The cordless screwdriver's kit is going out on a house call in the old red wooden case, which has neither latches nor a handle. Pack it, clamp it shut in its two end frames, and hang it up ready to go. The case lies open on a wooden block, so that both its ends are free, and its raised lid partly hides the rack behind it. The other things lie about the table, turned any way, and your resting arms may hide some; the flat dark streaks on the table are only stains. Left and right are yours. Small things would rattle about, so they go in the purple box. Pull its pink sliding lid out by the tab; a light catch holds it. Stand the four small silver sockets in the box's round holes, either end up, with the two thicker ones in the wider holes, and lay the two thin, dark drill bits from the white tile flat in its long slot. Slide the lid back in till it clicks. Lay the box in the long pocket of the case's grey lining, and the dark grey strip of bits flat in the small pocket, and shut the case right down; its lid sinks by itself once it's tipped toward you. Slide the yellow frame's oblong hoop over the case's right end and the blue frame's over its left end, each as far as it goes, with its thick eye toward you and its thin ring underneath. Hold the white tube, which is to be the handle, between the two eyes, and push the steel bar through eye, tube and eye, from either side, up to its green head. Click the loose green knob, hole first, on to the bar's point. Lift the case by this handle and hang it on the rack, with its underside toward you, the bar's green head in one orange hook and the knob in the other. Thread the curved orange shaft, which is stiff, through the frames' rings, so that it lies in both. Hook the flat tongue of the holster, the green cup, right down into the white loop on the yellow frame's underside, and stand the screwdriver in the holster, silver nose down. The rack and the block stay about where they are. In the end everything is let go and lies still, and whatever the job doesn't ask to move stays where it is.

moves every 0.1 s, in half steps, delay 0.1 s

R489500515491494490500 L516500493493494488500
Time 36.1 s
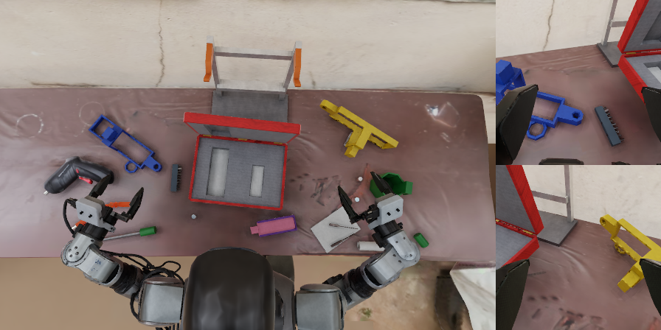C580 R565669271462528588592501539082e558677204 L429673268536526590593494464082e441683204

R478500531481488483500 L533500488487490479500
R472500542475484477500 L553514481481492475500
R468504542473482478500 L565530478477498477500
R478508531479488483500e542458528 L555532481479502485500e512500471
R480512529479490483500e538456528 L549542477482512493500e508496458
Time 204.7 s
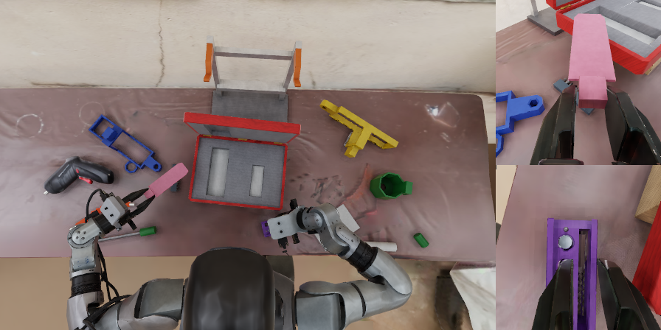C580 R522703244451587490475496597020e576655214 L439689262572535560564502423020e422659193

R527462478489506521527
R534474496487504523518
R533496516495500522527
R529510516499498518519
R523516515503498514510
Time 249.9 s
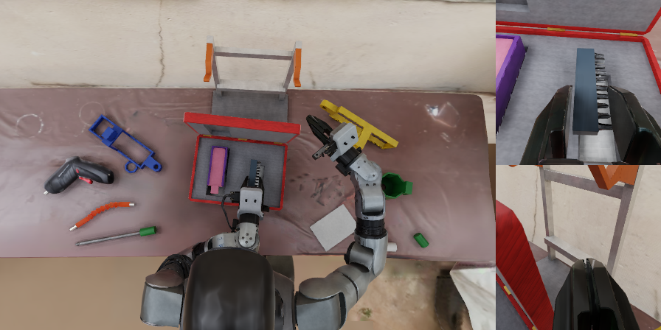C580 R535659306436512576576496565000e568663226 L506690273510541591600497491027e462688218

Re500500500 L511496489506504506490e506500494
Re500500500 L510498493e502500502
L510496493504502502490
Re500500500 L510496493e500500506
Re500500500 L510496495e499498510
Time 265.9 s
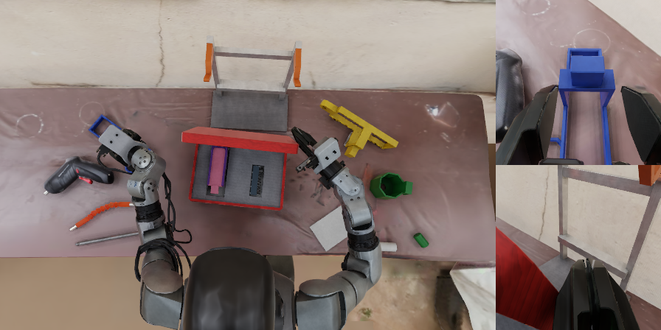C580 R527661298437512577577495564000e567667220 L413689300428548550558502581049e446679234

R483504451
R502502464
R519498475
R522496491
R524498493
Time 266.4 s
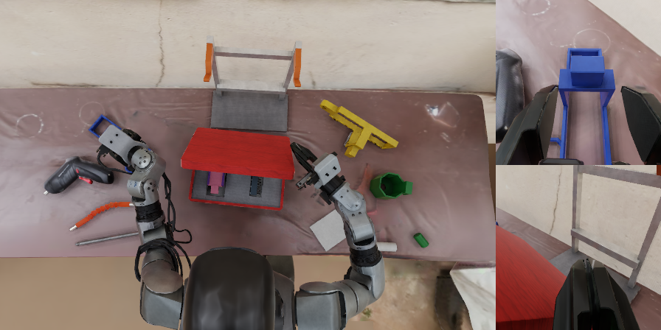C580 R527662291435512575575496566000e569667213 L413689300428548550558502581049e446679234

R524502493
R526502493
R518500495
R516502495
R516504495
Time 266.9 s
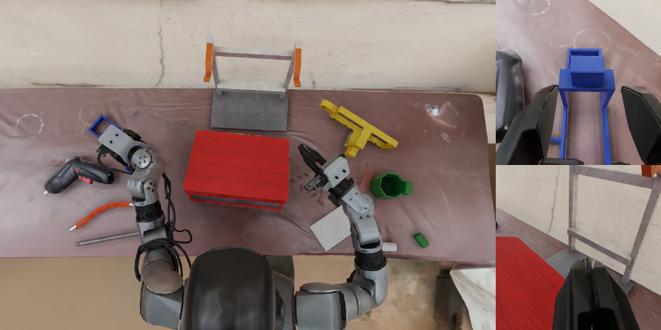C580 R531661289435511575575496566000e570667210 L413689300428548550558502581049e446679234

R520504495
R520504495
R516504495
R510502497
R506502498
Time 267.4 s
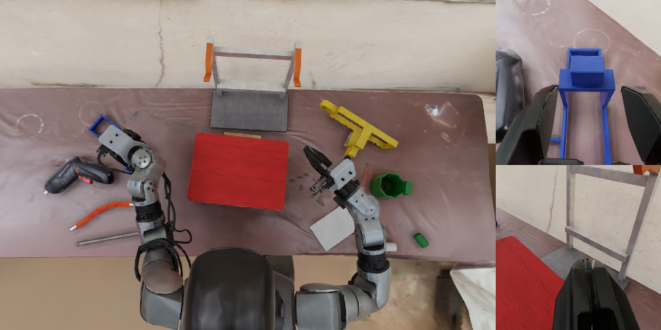C580 R534662289435511575575496566000e570666209 L413689300428548550558502581049e446679234

R504504498
R504504498
R504504498
R504504500
R504504500
R502504498
R502504498
R502504498
R502504498
R502504498
R502504498
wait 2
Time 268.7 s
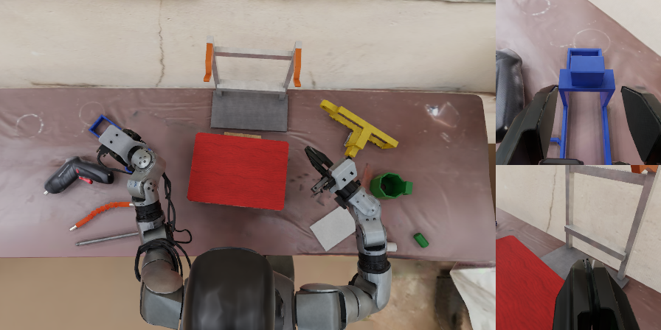C580 R535662288435512575575496566000e570666208 L413689300428548550558502581049e446679234

hold
hold
L486510509
L477516515
L477516513
L481514513
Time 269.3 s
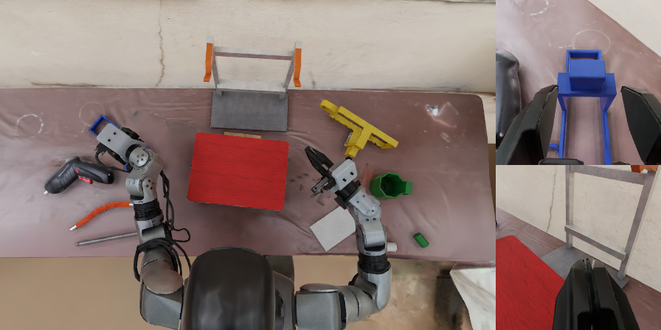C580 R535662288435512575575497566000e570666208 L411690301428549550558502581049e445678234

L481512513
L479512511
L484510507
L488508507
L488504507
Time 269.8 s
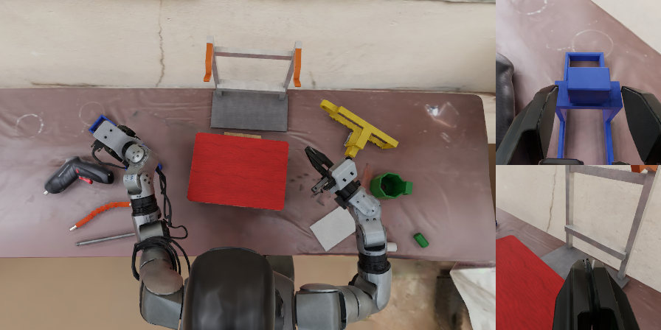C580 R535662288435512575575497566000e570666208 L407693304429549550558502581049e444677236

L488506507
L488506507
L488506507
L490502505
L494500502
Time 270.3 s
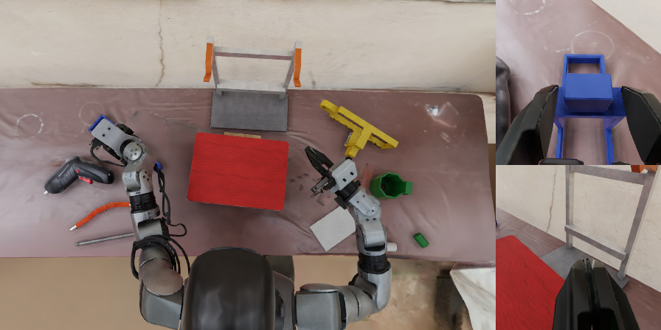C580 R535662288435512575575497566000e570666208 L405695305429549550558502581049e443676237

L496498500
L498496500
L498496500
L498496500
L498496500
L498496500
L498496500
L498496500
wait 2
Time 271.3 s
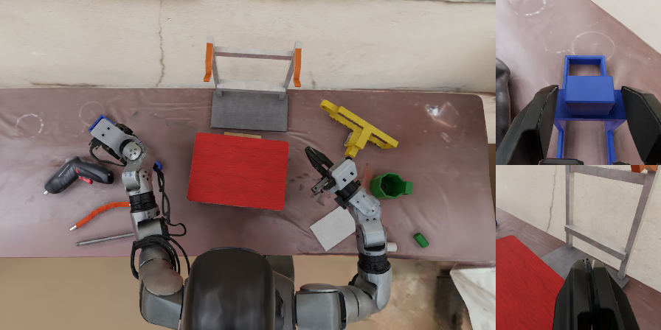C580 R535662288435512575575497566000e570666208 L405695305428549550558502581049e443675237

hold
hold
L500500500498500500460
L500500500498502500460
L500502500498502500464
L500502500500500500469
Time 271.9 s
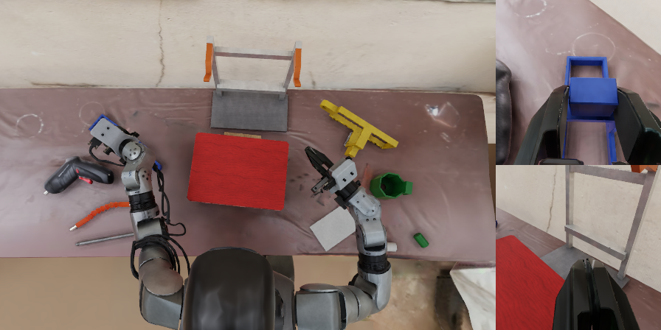C580 R535662288435512575575497566000e570666208 L405694305428548550558503581032e443675237

L500502500500500500469
L500502500500500500469
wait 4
L502480498502498500490
L502460498504496500490
L508446494510504491490
L512444491513512483490
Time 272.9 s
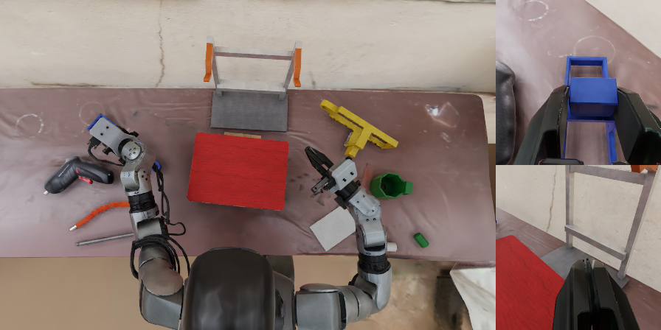C580 R535662288435512575575497566000e570666208 L405691305428548550558503582032e443675237

L517458487515522475490
L521474485514528471490
L523480487516530467490
L523480489518532467490
L524482491516532467490
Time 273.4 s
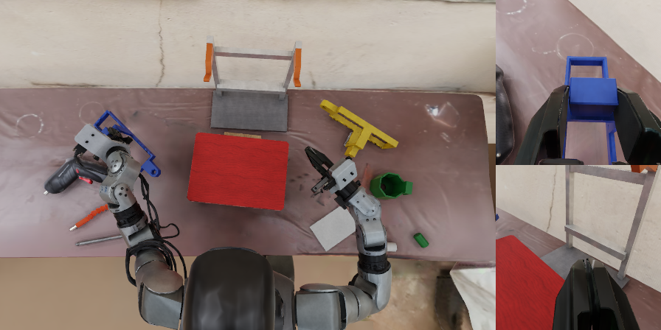C580 R535662288435512575575497566000e570666208 L408684302446554565569483571032e439676233

L523486489516530467490
L524490493516530465490
L522494491518530463490
L518496491518528463490
L520500491516528463490
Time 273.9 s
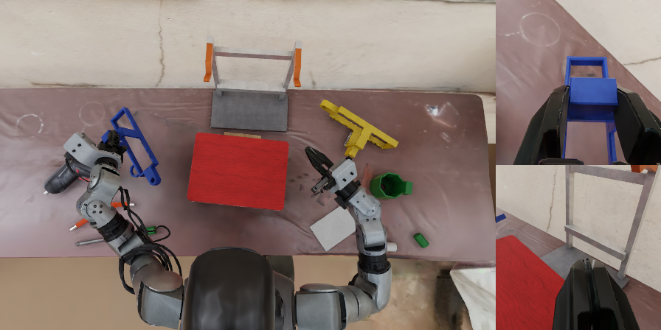C580 R535662288435512575575497566000e570666208 L412683300475556579575459552032e434675228

L520498491518528463490
L519500489518526461490
L519502487518524461490
L521500487518524459490
L523504483518524459490
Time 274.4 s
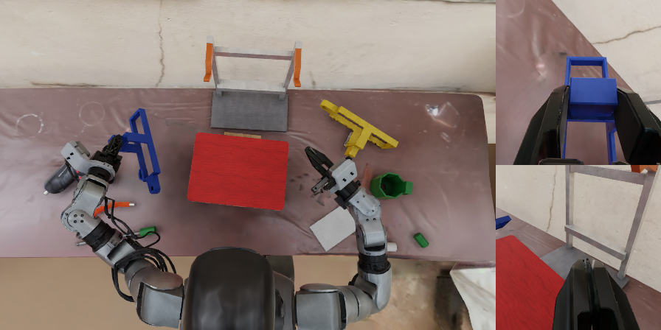C580 R535662288435512575575497566000e570666208 L416684297505549587569435533032e430674223

L523504479518524459490
L529506476518522459490
L531506474516522461490
L541508474516522459490
L544512471514522459490
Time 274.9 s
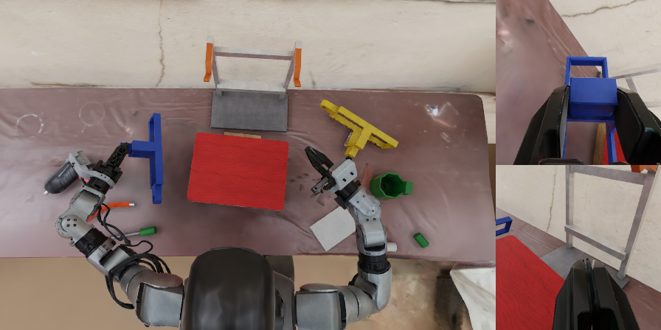C580 R535662288435512575575497566000e570666208 L422687293532534589551415514032e428672219

L548512471512520461490
L551512473510520463490
L539508480508514471490
L531504484507510478490
L525504487505506482490
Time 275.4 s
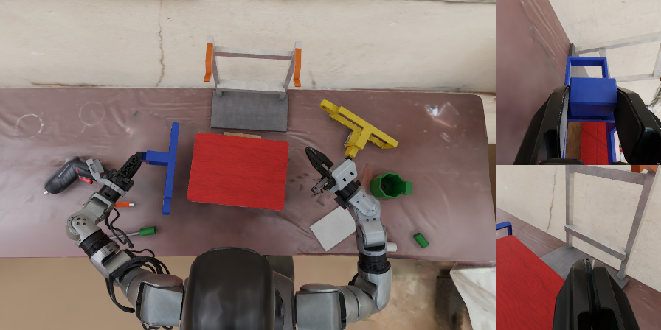C580 R535662288435512575575497566000e570666208 L431690288551518584530405502032e428674217

L523502489505506484490
L516500491505504488490
L512500491504502492490
L512500493504500494490
L512496495
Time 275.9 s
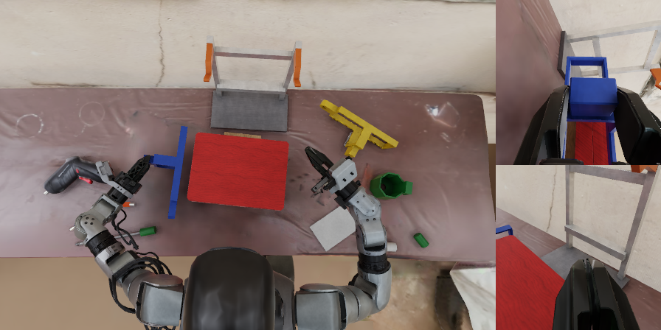C580 R535662288435512575575497566000e570666208 L436691287555512583523403499032e430675216

L510494497e501504484
L510492495e501504484
L506492498
L502488500504498496490
L498490498
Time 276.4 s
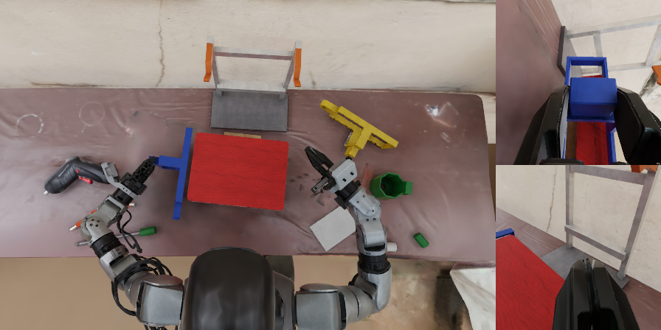C580 R535662288435512575575497566000e570666208 L439693286555512582523403499032e431676215

L498488498504498496490
L496488498504498494490
L496490496504498494490
L496490496504498494490
L496490496504498494490
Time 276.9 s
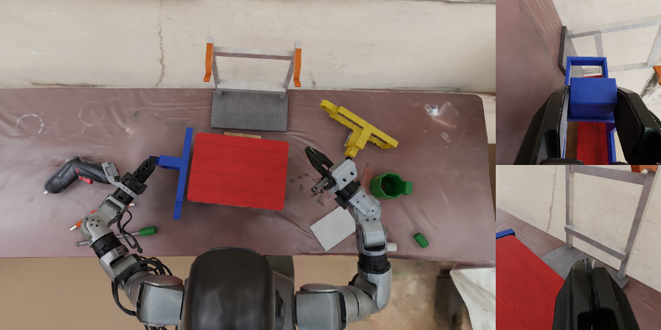C580 R535662288435512575575497566000e570666208 L439692287555513582524403499032e431676215

L496490496504498496490
L496490496
L496490496
L496490498504498496490
L496490498504498494490
L496492498
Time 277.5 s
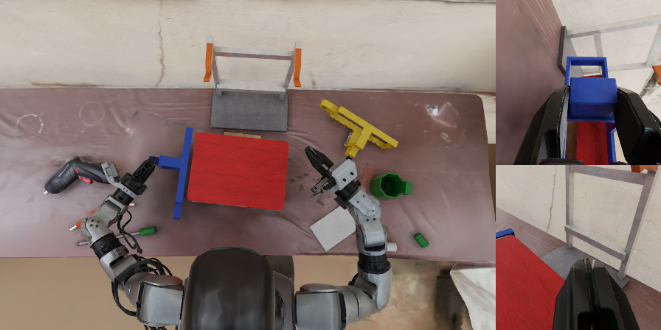C580 R535662288435512575575497566000e570666208 L439692286555512583524403499032e431677214

L496492498
L496494498
L498494498
L498494498
L496494498
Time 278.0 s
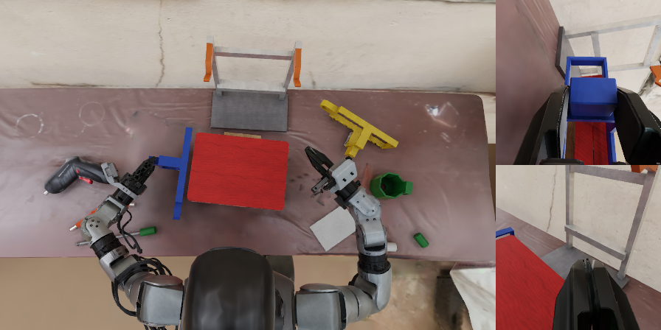C580 R535662288435512575575497566000e570666208 L439692286555511583523403498032e431677214

L496494498
L496494498
L496494498
L496494498
L496496498
L496496498
L498492498500500496490
L502488496498500494490
L502488496498500494490
